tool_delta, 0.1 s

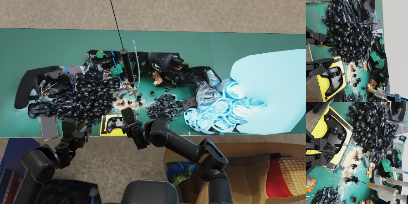R -121 1098 473, -33 71 62, 88 0 47, 1. L -313 1033 423, 15 59 79, 98 0 -19, 27. Camera 1150, 1 88 47, 100 -1 0

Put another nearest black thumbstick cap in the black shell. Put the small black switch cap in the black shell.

R506480510500499501499 L500500500500500500501
